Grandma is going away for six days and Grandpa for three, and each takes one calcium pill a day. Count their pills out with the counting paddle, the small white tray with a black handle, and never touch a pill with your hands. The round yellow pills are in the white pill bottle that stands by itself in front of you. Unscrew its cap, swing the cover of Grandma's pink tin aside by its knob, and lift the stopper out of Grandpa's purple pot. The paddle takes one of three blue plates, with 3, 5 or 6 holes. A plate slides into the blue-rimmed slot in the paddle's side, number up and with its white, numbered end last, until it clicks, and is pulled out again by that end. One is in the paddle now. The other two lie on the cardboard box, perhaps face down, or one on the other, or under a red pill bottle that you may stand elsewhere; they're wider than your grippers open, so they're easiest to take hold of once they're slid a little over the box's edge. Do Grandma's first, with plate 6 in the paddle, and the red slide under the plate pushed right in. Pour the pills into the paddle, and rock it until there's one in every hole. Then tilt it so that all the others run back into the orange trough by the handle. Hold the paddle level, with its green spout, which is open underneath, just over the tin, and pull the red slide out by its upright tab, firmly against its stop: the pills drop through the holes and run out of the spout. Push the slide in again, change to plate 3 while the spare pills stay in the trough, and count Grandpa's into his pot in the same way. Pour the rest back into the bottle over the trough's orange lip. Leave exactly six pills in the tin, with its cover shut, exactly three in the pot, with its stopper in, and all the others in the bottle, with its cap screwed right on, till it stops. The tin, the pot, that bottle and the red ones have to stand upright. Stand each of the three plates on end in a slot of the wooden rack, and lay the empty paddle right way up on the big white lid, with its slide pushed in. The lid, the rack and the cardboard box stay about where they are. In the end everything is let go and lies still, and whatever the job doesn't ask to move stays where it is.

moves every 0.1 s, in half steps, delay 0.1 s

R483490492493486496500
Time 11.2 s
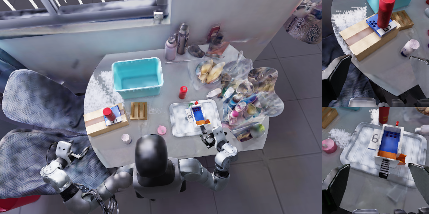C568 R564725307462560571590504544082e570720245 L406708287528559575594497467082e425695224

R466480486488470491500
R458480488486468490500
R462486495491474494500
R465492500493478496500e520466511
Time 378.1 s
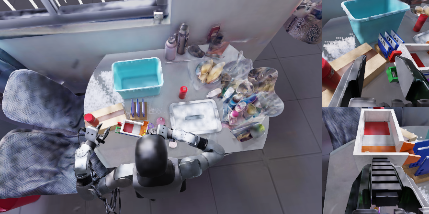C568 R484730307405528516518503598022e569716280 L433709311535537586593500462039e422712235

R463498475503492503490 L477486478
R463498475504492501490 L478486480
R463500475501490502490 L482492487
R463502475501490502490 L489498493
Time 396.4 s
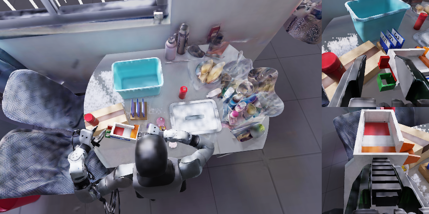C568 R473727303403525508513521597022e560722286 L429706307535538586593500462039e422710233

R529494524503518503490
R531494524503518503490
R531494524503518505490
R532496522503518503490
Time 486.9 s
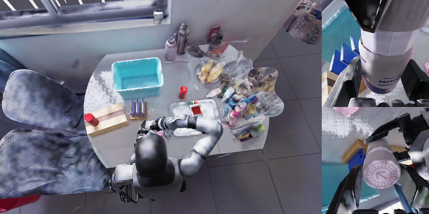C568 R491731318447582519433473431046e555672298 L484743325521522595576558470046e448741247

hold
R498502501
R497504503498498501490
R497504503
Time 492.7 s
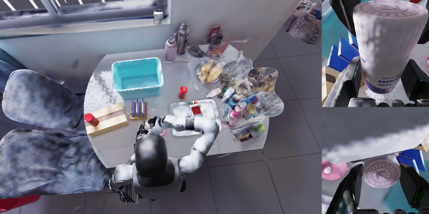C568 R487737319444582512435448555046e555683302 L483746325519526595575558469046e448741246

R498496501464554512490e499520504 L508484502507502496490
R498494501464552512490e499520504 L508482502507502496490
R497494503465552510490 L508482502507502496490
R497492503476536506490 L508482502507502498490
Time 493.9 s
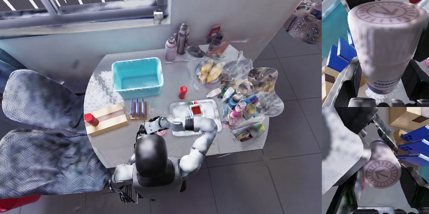C568 R487738319443582511468466588046e554686303 L483746325519526595575558469046e448741247

R500494508501504502514 L508484502507502498490
R500494508501504502512 L508484502507502498490
R501496502 L491506502
R501496502 L492504500
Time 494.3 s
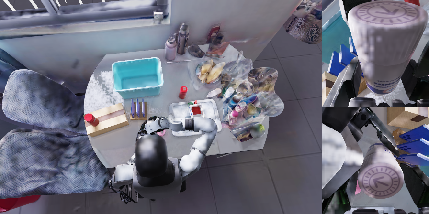C568 R487738319443581512469465588058e554686303 L485743325522522595576557469046e448741247

R501496502 L494504501
R500496502 L494504501
R500496502 L496502501
R501496502 L496502501
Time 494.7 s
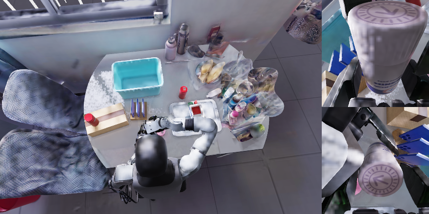C568 R487738319443581512469465589058e555686303 L485743325522522595576558469046e448741247

R508486500500500500524 L496502501
R516478502500502500524 L496502501
R522472501500502500514 L496502501
R521470499 L496502501
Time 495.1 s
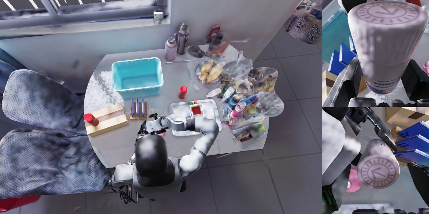C568 R489736320443581513471465589080e556685302 L485743325522522595576558469046e448741247

R521470497500502500500
R519468496
R519470496
R515478499
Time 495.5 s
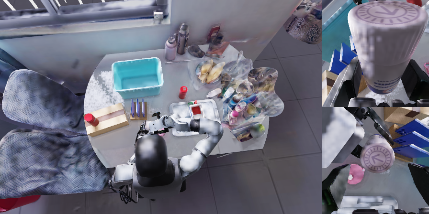C568 R493731320444582514472465589081e560682299 L485743325521522595576558470046e448741247

R516482504500504502500
R520484509500506502500
R528484513500510502500
R528486513500508502500
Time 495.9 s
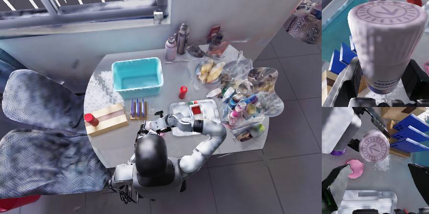C568 R497729321444581516475465590081e562680296 L485744325521522595576558470046e448741247

R528486513500510502500 Le508502492
R528486513500508502500 Le509502490
R529486515500510500500
R524488512500508500500
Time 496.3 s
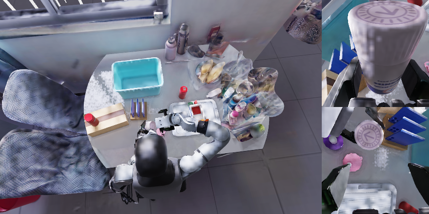C568 R502727323444581518480465592081e565679293 L484744325521523595576558470046e449742246

R524488512500508500500
R526488512500508502500
R530486513500510502500
R532486514500510502500
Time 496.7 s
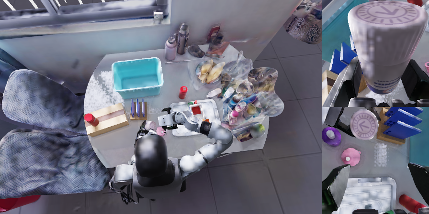C568 R506725325445581521485466593081e568679290 L484744325521522595576558470046e449742246

R532486514500508500500
R532486514500508500500
R532488514502508500500
R526490512502508500500
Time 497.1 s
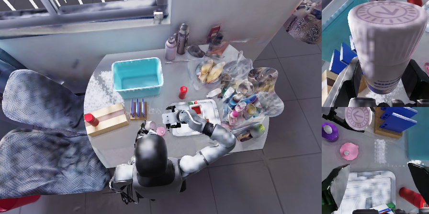C568 R511723327446581523490466594081e570678286 L485744325521522595576558470046e449742246

R526488512502508500500
R527488515500508498500
R533486516502510499500
R533486516502510499500 Le508502492
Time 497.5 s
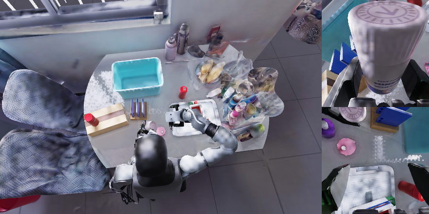C568 R515722328447581526494466594081e571677284 L485744325521522595576558470046e449742246

R535484517502510499500 Le509502490
R533484516500510498500
R533484516500510498500
R527486515502508499500
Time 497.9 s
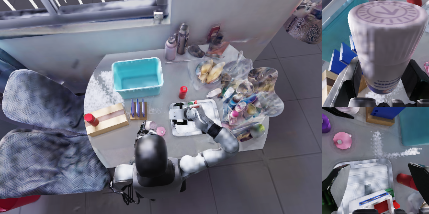C568 R521720331449581529499466594081e572677281 L485744325521522595576558470046e451742245

R518490511
R509492506
R505494503
R505496503
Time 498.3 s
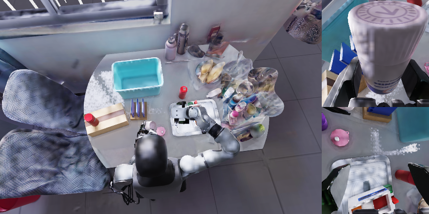C568 R523719332450581530501466594081e572677280 L485744325521522595576558470046e450742244

R505496503 L489504493497500495490
R505496503 L480508489495502488490
R505496503 L475508486494504484490
R503496503 L474506488494504482490
R503496503 L474504488494504482490
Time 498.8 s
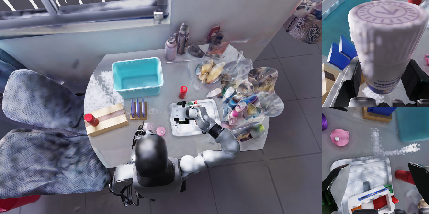C568 R523719332450581530501466594081e572677280 L481746323523525594578553467046e449740241

R503496503 L482500491497502485490
R503496503 L482500491497502485490
R503496503 L480504489496502485490
R503496503 L475510486492504484490
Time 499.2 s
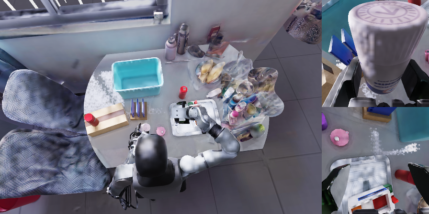C568 R523719332450581530501466594081e572677280 L477747321526525593582545465046e446738237

R503496503 L473508485492504484490
L472506487492504482490e496486474
L480504491495502486490e500492482
L480504491495500486490
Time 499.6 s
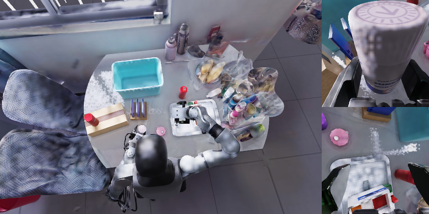C568 R523718332450581530501466594081e572677280 L473749319530527591585536462046e445735232

L478506488495502486490
L473510485494502484490
L471510485494502482490
L471510485494502482490
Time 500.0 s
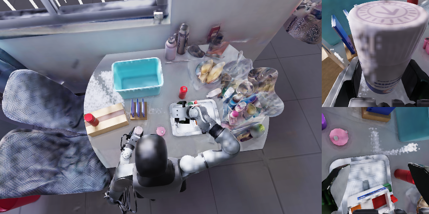C568 R523718332450581531501465594081e572677280 L469750316533528590587528460046e444734229

L476506488496502485490
L476506488495502486490
L475508486495502486490
L471512483493500486490
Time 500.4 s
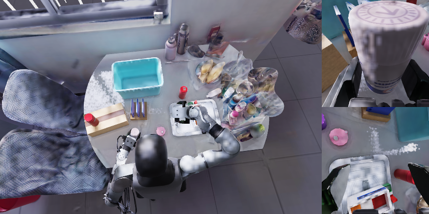C568 R523718332450581531501465594081e572677280 L465752314536528589589519458046e443732227

L471510485496500485490
L473508485496500485490
L472508487495500486490
L474506488495500488490
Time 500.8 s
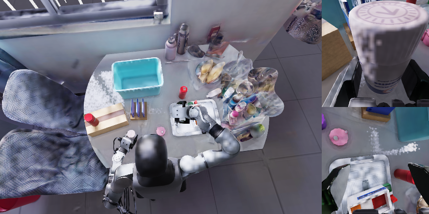C568 R523718332450581531501465594081e572677280 L461754311539528588590511457046e443730226

L482504491498500491490
L485506492498500493490
L487508493498500493490
L485510492498498493490
